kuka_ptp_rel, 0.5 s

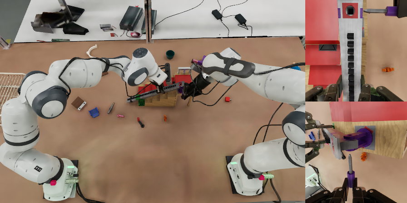R joints 6 -5 21 -140 53 124 -11, 355 -190 222, -24 58 -78, -3 -81 -59, 12. L joints -28 34 -28 -98 4 141 39, 432 -75 171, -4 -33 -94, -100 1 4, 33. Camera -157 -10 1206, 44 0 -90, -2 -100 -1

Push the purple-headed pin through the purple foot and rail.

R: PTP_REL {A1 -0.10, A2 0.06, A3 0.01, A4 0.05, A5 -0.05, A6 -0.03, A7 -0.04}
R: GRIP(0.0)
L: GRIP(0.0)
